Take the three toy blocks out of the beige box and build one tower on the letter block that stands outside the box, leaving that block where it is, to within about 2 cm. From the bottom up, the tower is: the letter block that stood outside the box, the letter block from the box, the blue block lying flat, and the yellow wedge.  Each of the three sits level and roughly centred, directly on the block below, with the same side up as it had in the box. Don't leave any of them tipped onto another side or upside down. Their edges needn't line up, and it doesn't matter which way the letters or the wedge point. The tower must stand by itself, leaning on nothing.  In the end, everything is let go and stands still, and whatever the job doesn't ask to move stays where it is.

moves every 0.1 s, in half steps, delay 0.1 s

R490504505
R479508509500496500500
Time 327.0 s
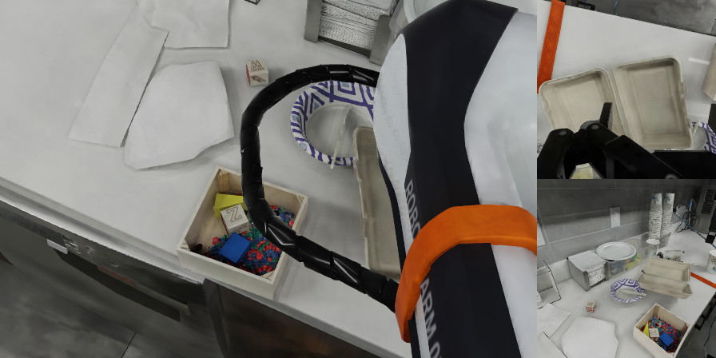C561 R547634313498600502403498524088e521555194

R450522523502490501489
R423534537504484501489
R393550553508472501479
R373564562510464502488
R362574566512454503477
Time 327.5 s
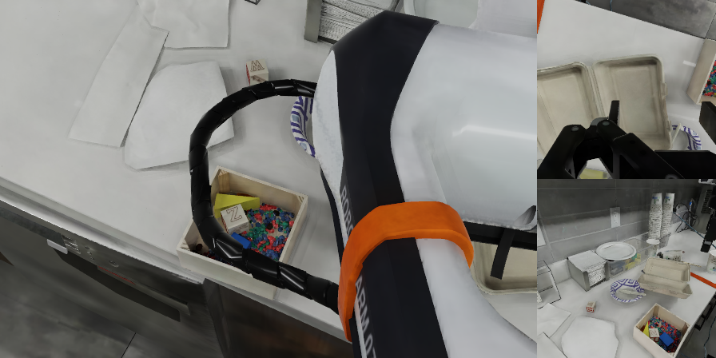C561 R538637317499600503401498516076e521554195

R362580566514448503488
R366584568513444505477
R369586567513444505488
R371592565511446504490
R373598566511448504500
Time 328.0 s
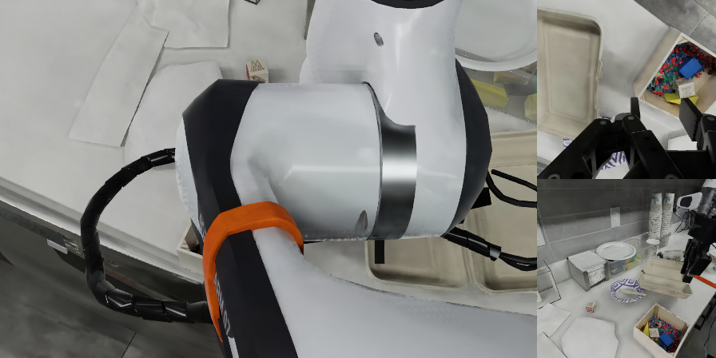C561 R510653329495599511402497482042e524551208

R386602561509456504500
R396604556507462503500
R422594547505476504500
R439582541503486503500
R462558532501492503500
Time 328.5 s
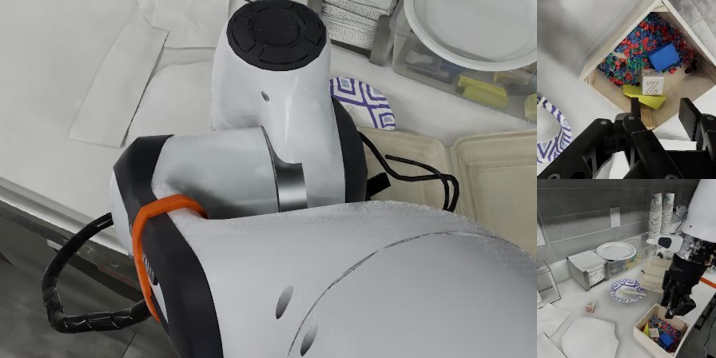C561 R491672337492599514409498459042e522551226

R476540527
R487518523
R491504518
R494496515
R495494513
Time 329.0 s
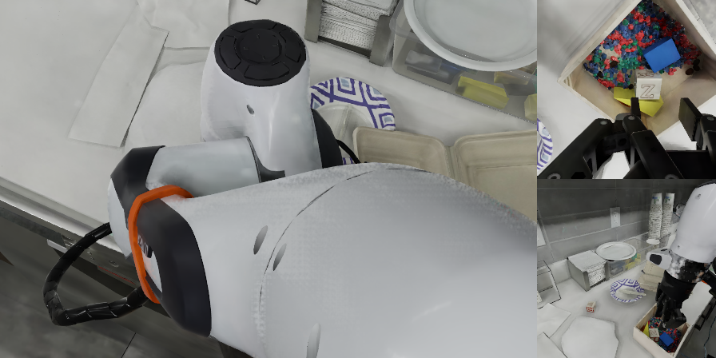C561 R487679339491599512409497458042e521552235

R495494513
R496496511
R496496509
R497498507
R499500504
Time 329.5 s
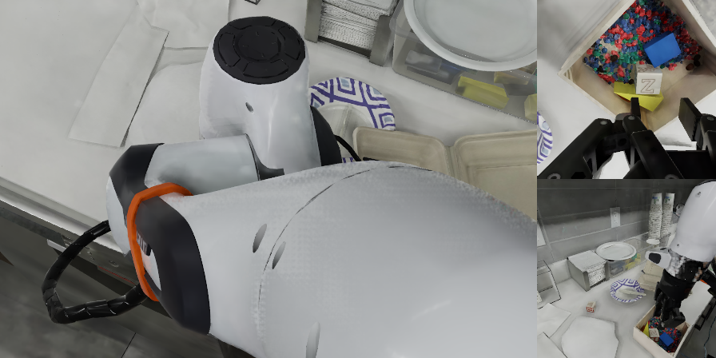C561 R487679340490599514410497457042e521552235

hold
hold
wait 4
R499510502502502501500
R500522504504502500500
R501544503508504501500
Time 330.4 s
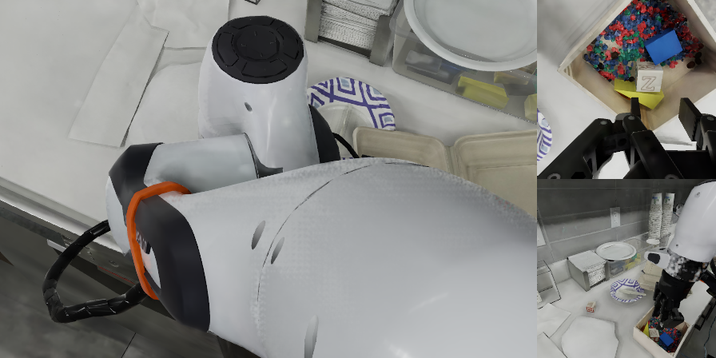C561 R487679341490598515410498456042e521552236

R501566498508504501500
R503572493506506500500
R503568488
R502556490
R501544492
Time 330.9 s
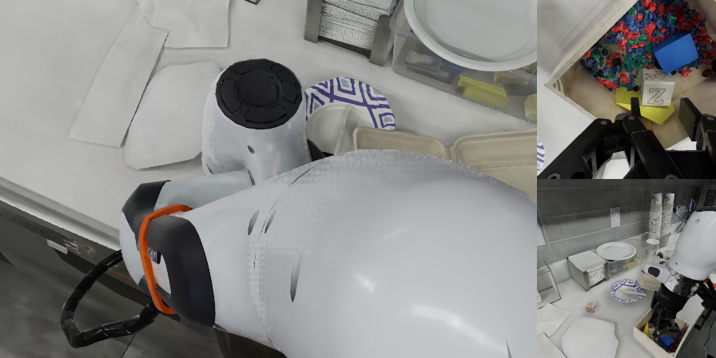C561 R487689342490598519410499456042e520554243

R503534493
R504528491
R504518491
R506512491
R506504491
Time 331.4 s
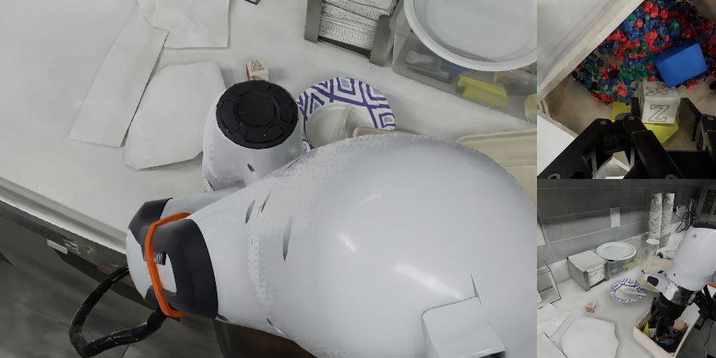C561 R486695342490598519410499456042e520555248

R506502491
R507500492
R507500492
R507500492
R507500494
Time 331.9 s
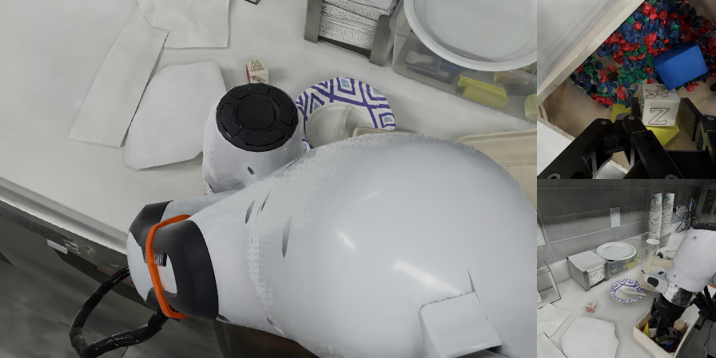C561 R486696342490598519410499457042e520555249

R506498496
R505496498
R503494499
R503494499
R501494498
R501496498
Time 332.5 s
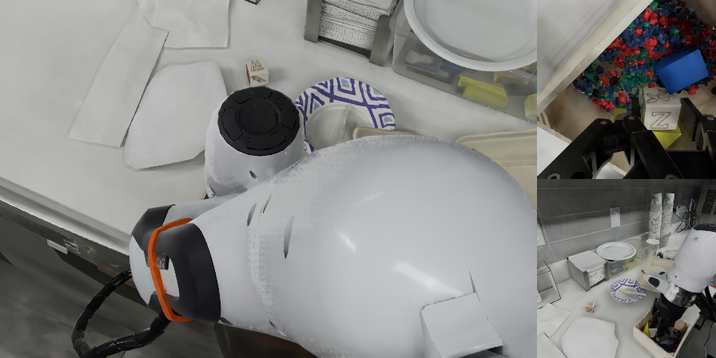C561 R487696341490598519409499458042e520555248

hold
hold
hold
hold
hold
R500500500497500501460
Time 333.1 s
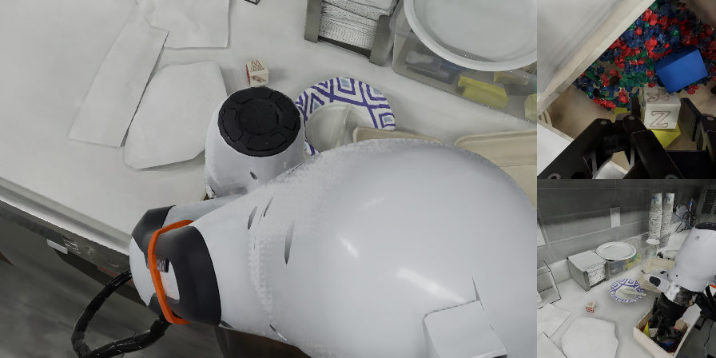C561 R487695341491598519409499458042e520555248

R500500500497500501460
R500500500497500501460
R498500499497500501470
R500500500497500501470
R500500500497498501470
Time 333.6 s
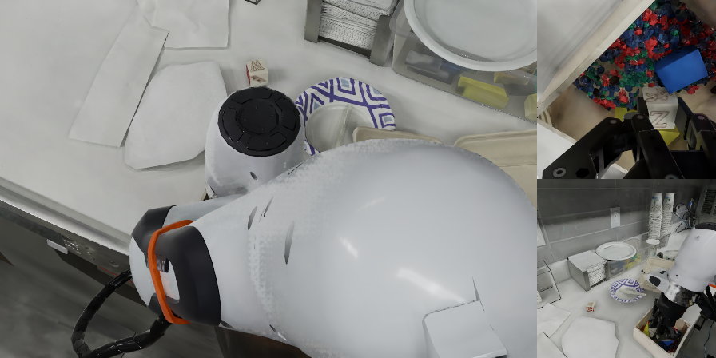C561 R487695341490598519409499459030e520555248

hold
hold
hold
hold
hold
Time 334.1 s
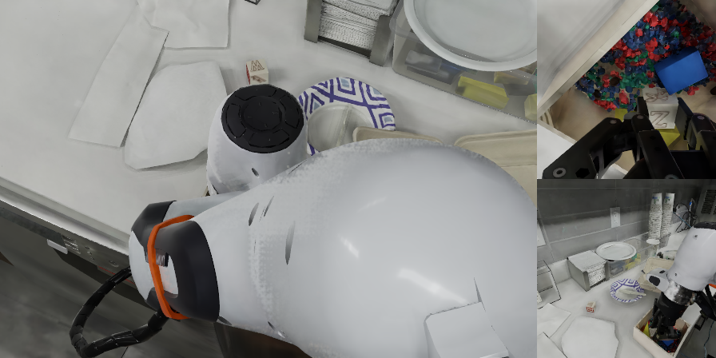C561 R487695341490598518409499458030e520555248

hold
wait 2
R499488497
R501476492
R504444491
R506414490
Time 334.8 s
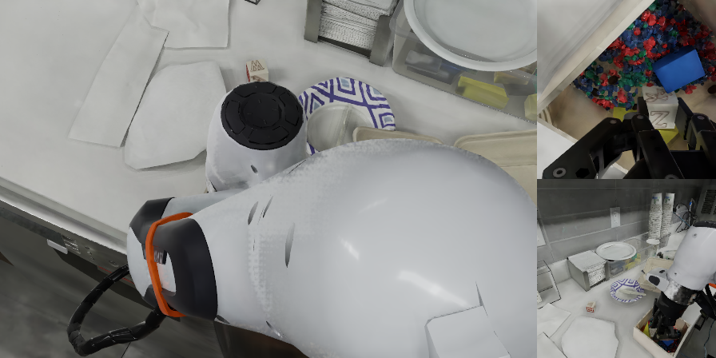C561 R487694341490598518409498458030e520555246

R508380518
R508358546
R513382599503512499490
R515418643503522499490
R518470674501536498490
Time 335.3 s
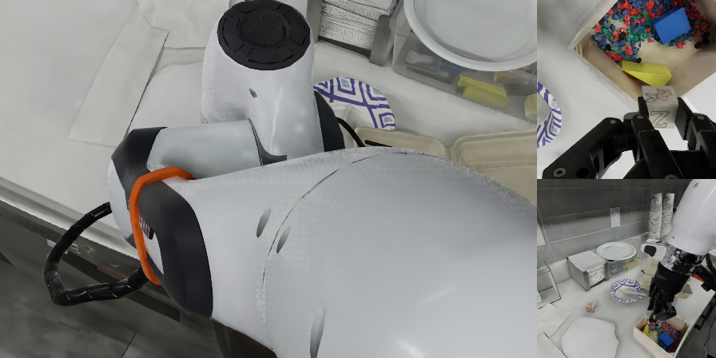C561 R487673348490598519409498459030e521552238

R519510692496544499490
R517542702496548499490
R517556709496552499490
R515560702496548499490
R511560691496544499490
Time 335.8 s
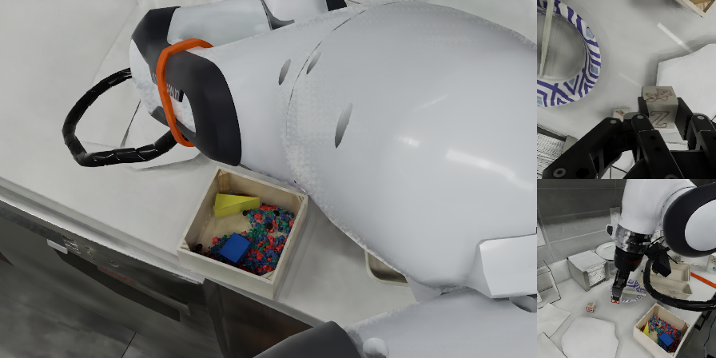C561 R492669379494598521401497484030e522560257

R507558664497532497490
R505556641500524496490
R503550602500514494490
R502546572500510494490
R500536543501506492490
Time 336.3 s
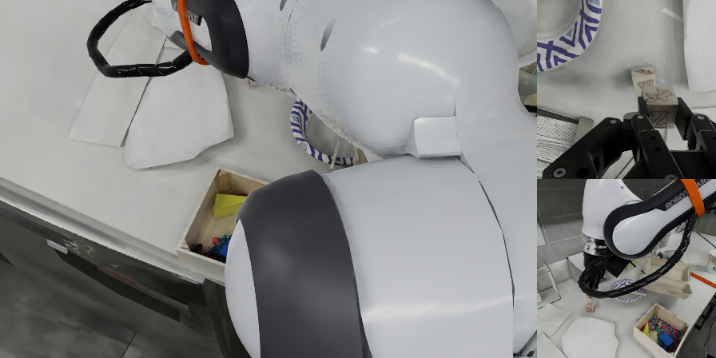C561 R494676402495598520400495500030e520574277

R500526528501506492490
R502518518501504492490
R501514513501504492490
R505516510501504492490
R505518509501504492490
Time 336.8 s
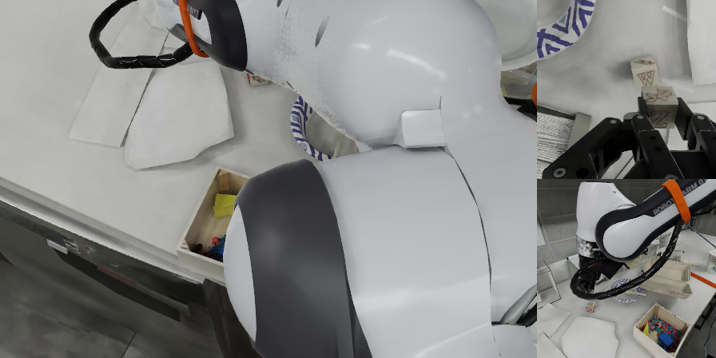C561 R493678406495598520400495500030e520577281

R502518507500504494490
R500514506
R500506506
R500500504
R502496501
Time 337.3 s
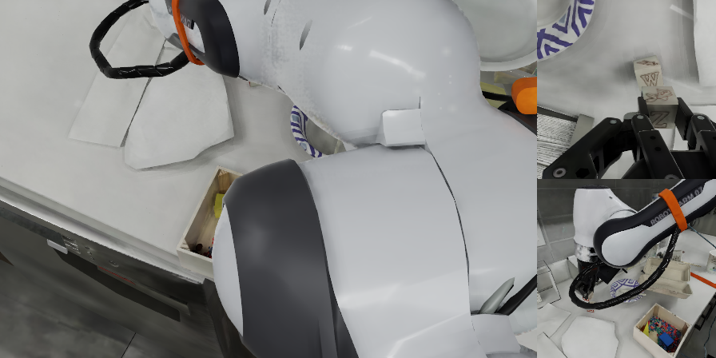C561 R493681407499598520400499502030e518579282

R503496499
hold
R500498496
R500498496
R500498496
R500498496
R500498496
R500498496
R500512494
R500526489
R500536489502498501490
R501544492
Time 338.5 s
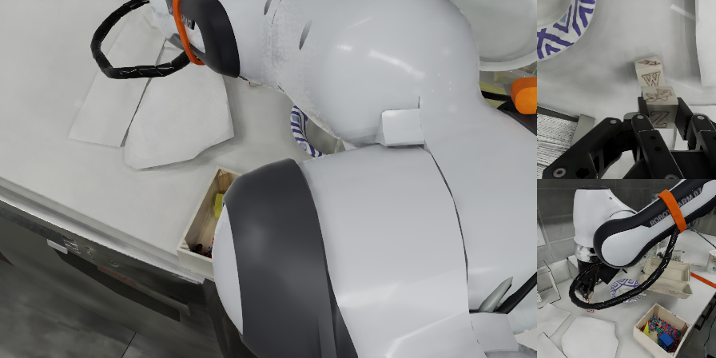C561 R494681407499598520400499502030e518579282

R500540496
R500536500
R501526503
R502516505
R502510507
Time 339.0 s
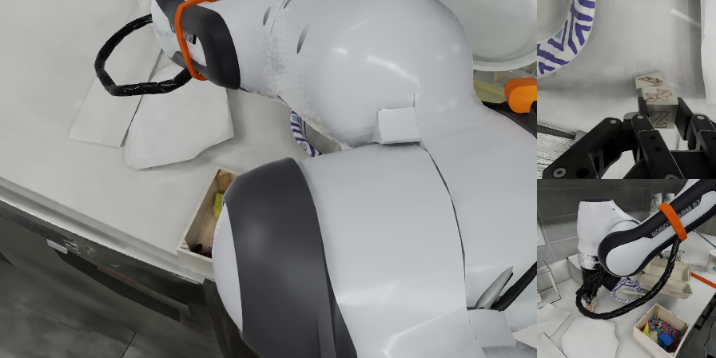C561 R494687404499598519400499502030e518580283

R503508508
R503508508
R502508505
R500506504
R501504503
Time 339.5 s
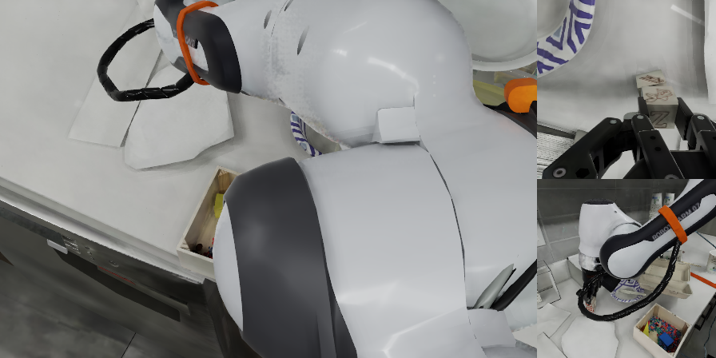C561 R494688405499598521400499502030e518580283

hold
hold
hold
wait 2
R498500499500500500522
R498500499500500500522
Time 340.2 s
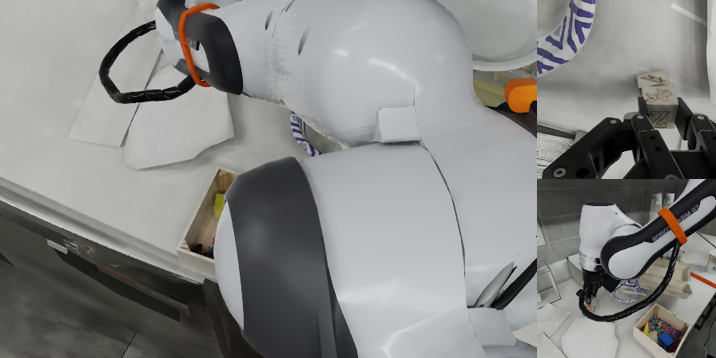C561 R494688405499598521400499502030e518580283

R498500499500500500522
R498500499500500500515
R498500499500500500505
hold
hold
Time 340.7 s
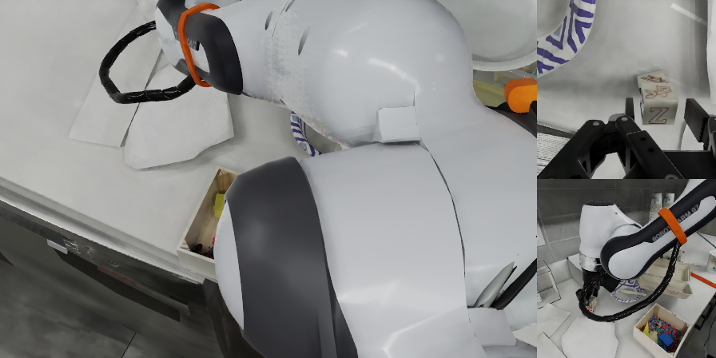C561 R494688405499598521400499502052e518580283

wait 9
R500488500
R500476500
R498448478
R497422458
R494416405495508502500
R493422358490516503500
R494440317481526505491
R495454294476536508491
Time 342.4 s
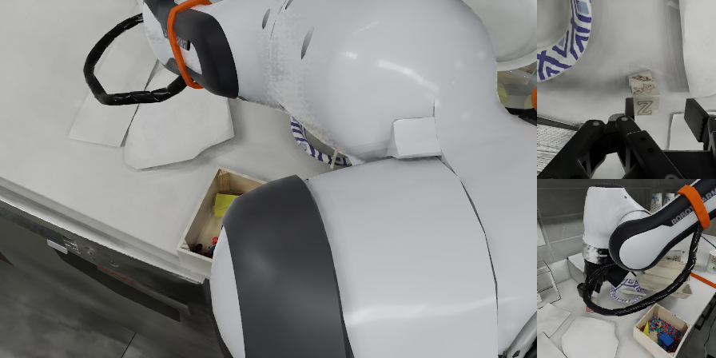C561 R492679400498597523400497504052e519573277

R494468285472542511492
R494476285472548511500
R493484287471550512500
R493488289471550512500
R492494301474544511500
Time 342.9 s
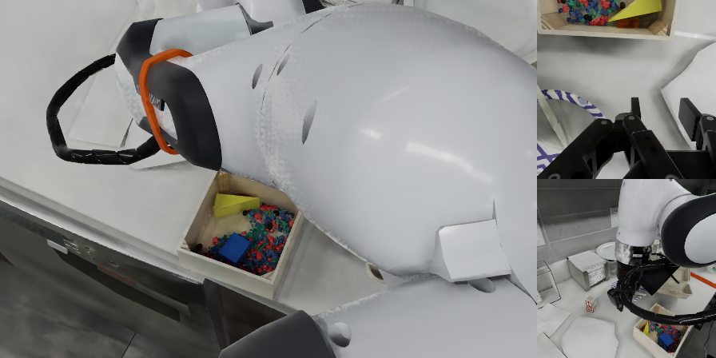C561 R490676365497600508406494533042e520558255

R493498315479538511500
R492504344484530509500
R494508369486522508500
R495508408491514505500
R494508440496508505500
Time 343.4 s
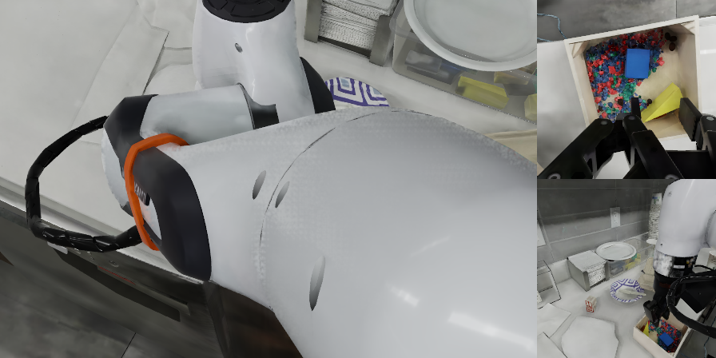C561 R489679337494600498414496552042e521553239

R493500467500506504500
R492494482500504504500
R491490490
R490488494
R490486494
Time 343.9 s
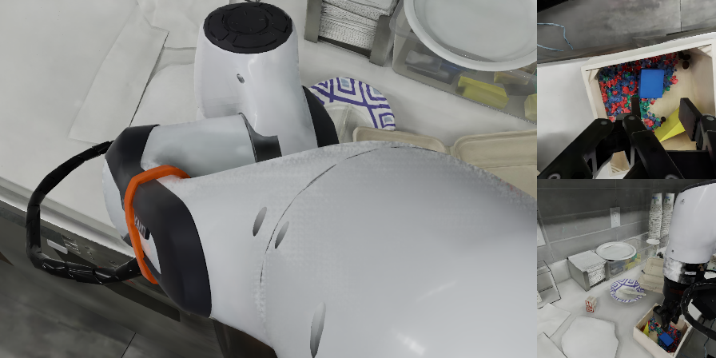C561 R489681332494600496416497553042e521552236

R490486494
R491488494
R495492496
R498496495
hold
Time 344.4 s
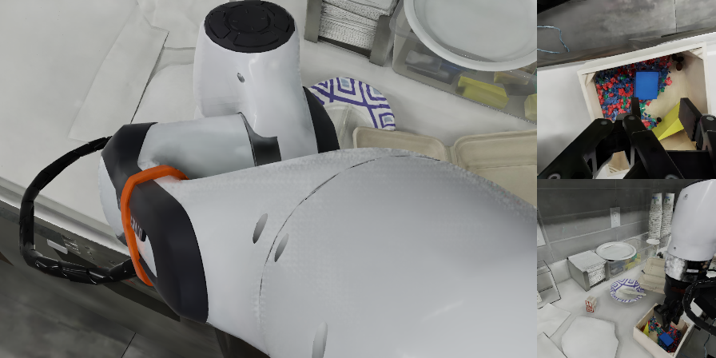C561 R488679331492600497416495555042e521552235

hold
hold
hold
hold
R499512504497498501500
R498524506496498500500
